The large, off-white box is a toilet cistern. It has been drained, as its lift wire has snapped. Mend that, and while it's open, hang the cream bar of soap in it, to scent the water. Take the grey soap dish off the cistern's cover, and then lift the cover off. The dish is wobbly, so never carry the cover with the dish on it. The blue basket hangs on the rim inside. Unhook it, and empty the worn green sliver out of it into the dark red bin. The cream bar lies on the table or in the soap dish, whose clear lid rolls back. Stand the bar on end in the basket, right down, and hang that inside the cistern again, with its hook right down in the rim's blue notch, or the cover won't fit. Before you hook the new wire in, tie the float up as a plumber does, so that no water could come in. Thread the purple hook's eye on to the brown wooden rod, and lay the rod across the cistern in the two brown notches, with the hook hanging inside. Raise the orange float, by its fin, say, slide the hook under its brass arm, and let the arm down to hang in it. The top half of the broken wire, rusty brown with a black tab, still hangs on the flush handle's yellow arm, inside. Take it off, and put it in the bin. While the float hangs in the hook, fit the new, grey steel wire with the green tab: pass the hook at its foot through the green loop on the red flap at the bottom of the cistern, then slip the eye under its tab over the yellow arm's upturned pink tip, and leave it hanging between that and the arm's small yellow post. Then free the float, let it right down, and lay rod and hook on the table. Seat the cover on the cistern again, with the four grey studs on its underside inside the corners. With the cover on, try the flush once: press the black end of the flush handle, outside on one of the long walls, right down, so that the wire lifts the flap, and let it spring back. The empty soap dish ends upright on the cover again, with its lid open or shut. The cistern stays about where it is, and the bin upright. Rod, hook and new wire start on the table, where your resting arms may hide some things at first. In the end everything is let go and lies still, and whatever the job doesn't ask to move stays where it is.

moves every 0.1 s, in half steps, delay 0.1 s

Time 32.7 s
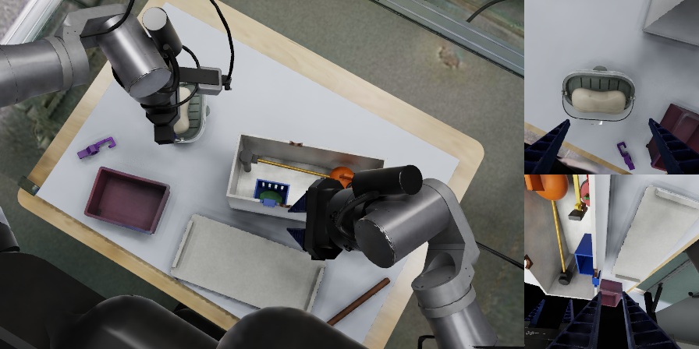C579 R512736280461592511494509401028e571680214 L458756334511599501507500400103e412648298

R488500520497508503500 L502502516499506498500
R490500514497506503500 L501500513499506498500
R492500512499506503500e506492510 L501500513
R492500512499506503500e508490510 L504500511500504500500
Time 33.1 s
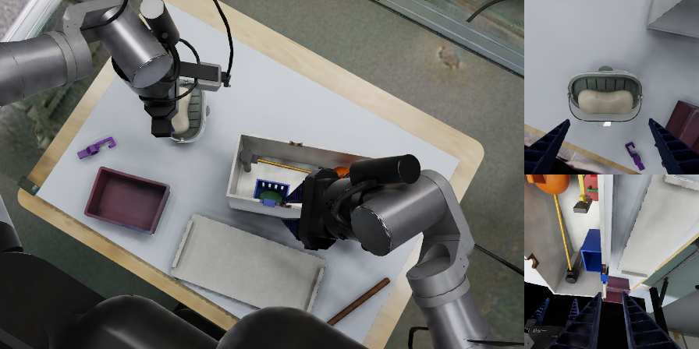C579 R510735283459590512488508401028e569680216 L458757336512599500502500400103e414649298

R495502510498504501500 L502500512500506500500
R493504509497506503500 L502500512
R492502507 L501500508500502500500
R496500501 L503498503
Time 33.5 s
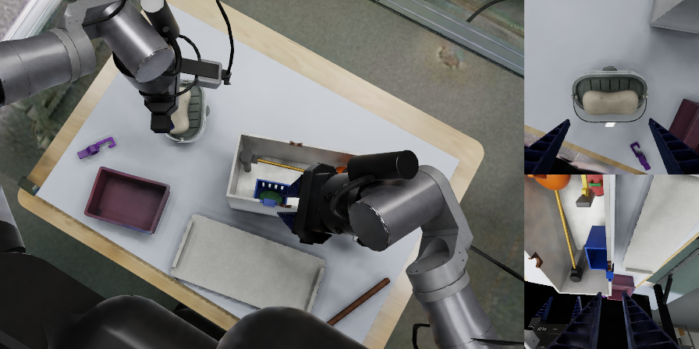C579 R509736286458590513485507401028e569679218 L458758338511599500499500400103e416650299

L503498501
L503498501
L503498501
L503498501
L504498500
L503498501
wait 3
R493522505 L500524500
R486538508 L499544498
